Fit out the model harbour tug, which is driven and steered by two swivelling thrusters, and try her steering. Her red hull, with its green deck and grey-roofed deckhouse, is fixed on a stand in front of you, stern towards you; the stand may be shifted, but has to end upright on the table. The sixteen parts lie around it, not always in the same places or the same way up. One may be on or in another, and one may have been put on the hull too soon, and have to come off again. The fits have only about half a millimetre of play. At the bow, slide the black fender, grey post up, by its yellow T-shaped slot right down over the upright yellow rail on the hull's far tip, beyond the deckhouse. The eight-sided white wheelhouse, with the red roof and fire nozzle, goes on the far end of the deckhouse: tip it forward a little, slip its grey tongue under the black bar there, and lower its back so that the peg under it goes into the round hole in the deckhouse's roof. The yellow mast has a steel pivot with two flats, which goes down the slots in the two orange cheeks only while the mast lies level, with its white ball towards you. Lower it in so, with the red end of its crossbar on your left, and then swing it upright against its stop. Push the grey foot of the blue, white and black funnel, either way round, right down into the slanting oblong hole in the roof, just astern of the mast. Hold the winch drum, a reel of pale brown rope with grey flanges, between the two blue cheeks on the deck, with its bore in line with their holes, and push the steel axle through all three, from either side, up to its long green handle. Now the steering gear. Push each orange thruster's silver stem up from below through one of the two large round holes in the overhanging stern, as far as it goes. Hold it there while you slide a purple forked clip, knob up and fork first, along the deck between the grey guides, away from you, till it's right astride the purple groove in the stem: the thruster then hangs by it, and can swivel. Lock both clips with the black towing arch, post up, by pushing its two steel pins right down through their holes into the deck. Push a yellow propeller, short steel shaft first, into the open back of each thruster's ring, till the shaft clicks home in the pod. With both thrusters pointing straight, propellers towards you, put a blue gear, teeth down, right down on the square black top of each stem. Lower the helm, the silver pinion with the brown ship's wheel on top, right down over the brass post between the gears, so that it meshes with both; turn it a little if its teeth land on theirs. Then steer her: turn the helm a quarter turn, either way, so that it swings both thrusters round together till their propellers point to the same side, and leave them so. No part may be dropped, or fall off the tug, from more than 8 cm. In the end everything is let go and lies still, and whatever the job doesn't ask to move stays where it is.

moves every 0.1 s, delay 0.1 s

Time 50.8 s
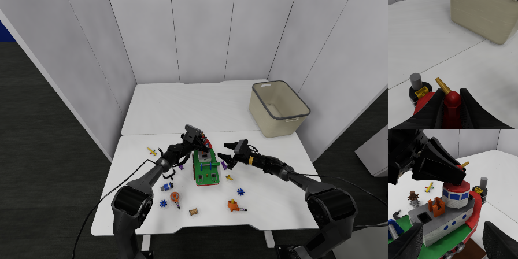C550 R534678368418523553556508583061 L509675391557538573581489442016

L501508498
L500508498
L500508498
L500508498
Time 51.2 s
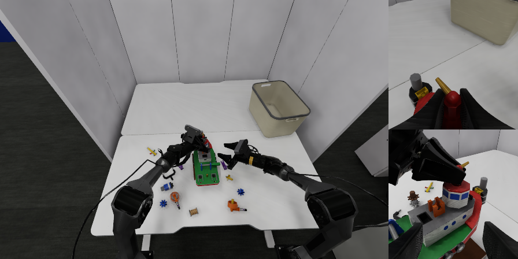C550 R534678368418523553556508583061 L509675391557537573581489442016

L500508499
L500508499
L500508499
L500508499
L500508499
L500502498500501501490
L499496498501500500490
L499497499
L499499500
L499500500
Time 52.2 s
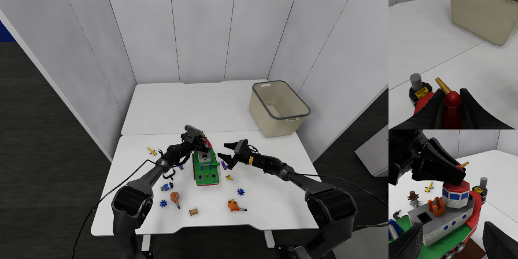C550 R534678368418523553556508583061 L509675391557537573581489442016

L500502499
L500503499
L500504498
L500505498
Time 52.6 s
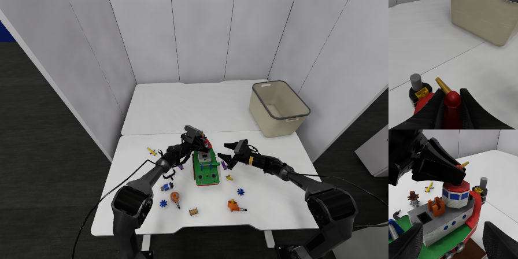C550 R534678368418523553556508583061 L509675391557536574581489442016

L500507498
L500507498
L499508498
L499508498
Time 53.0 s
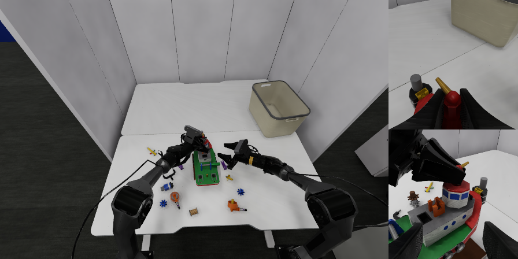C550 R534678368418523553556508583061 L509675391557535574581489442016

L500508498
L499508498
L499507498
L500507498
L500508498
L499508498
L499508498
L500502498500501501490
L500496498501501500490
L499497499
L499498500
L499500500
L500502499
L501503498
L501504498
L500505498
L500506498
L500507498
L500507498
L500507498
L500507498
L500507498
L500507498
L500507498
L500507498
L500507498
L500507498
L500501498499501501490
L500496498
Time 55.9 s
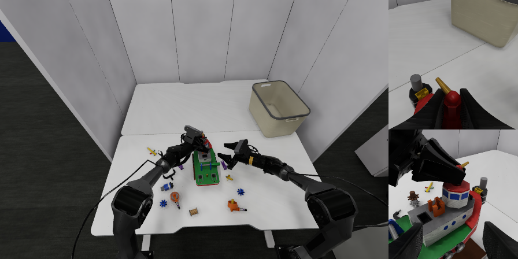C550 R534678368418523553556508583061 L509675391557535574581489442016

L500497499
L500498501
L500500503
L500501502
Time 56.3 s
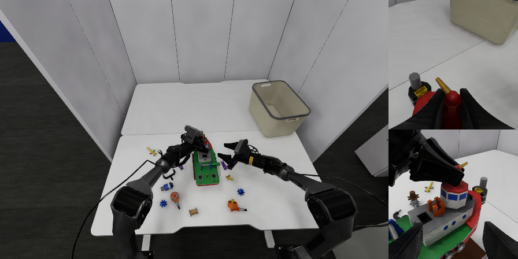C550 R534678368418523553556508583061 L509675390557537573581490442016

L500502502
L501503501
L501504501
L501506501
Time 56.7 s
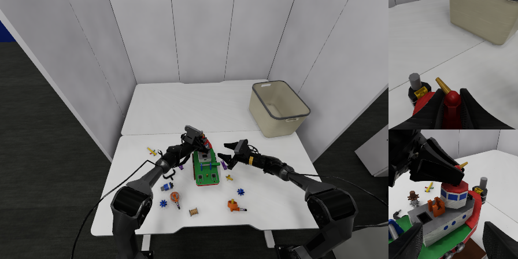C550 R534678368418523553556508583061 L509675390558536573581490442016

L500506501
L500506501
L500506501
L500506501
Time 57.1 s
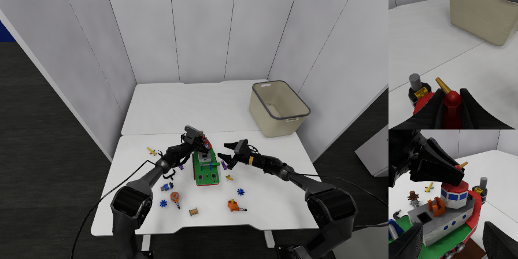C550 R534678368418523553556508583061 L509674390558536574581490442016

L500506501
L500506501
L500506501
L500506501
L500506501
L500505500
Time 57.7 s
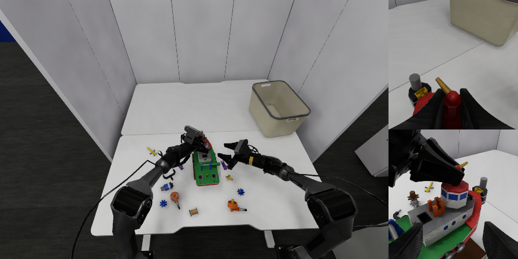C550 R534678368418523553556508583061 L509674390558535574581490442016

L500501503493501500490
L499496505488501500490
L500496503489500500490
L501496501493500501490
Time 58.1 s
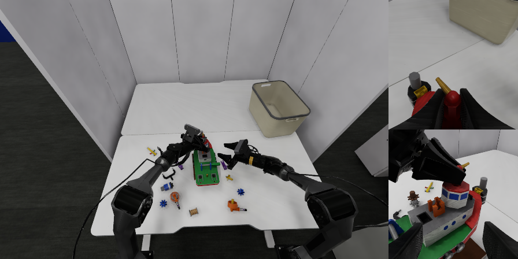C550 R534678368418523553556508583061 L509675391558540571580486442016

L501496499
L501496500
L502496500
L502496500
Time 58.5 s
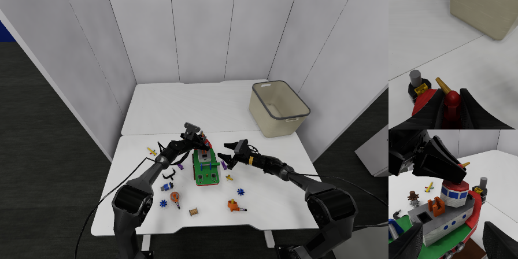C550 R534678368418523553556508583061 L508675391557543570581484443016

L502496500
L502496500
L501496500
L501497500
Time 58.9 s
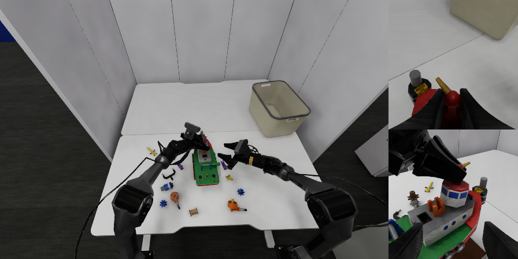C550 R534678368418523553556508583061 L508675391557544569581484443016

L501497500
L501497500
L501497500
L501497500
L501497500
L501498500
L501497500
L501498500
L501498500
L501498500
L501498500
L501498500
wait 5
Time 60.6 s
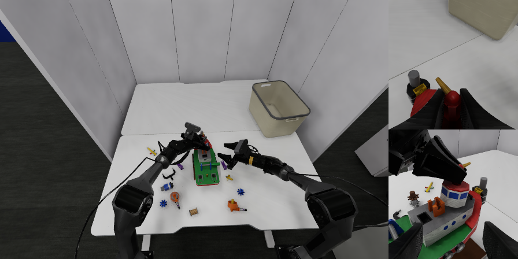C550 R534678368418523553556508583061 L509675391558544569580484443016

hold
L499498500
L500500500
L500502500
L500501501
hold
L499501502
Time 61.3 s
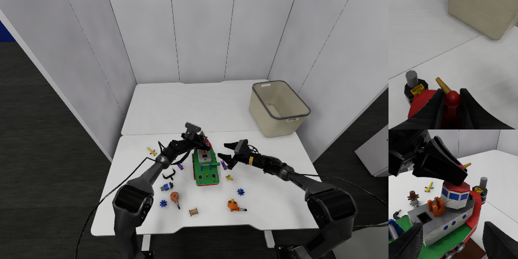C550 R534678368418523553556508583061 L509675391558544568580483443016

L498501503
L498501504
L498501505
L497501506
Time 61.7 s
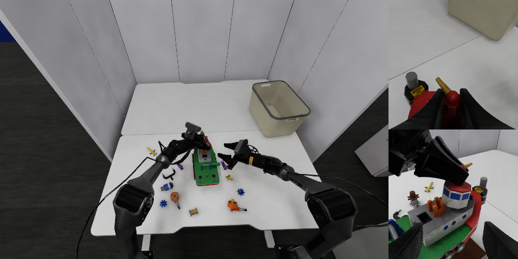C550 R534678368418523553556508583061 L510675391559543568580483443016

L496500507501499500490
L495501505502499499490
L495501503504498499490
L494502501506498500490
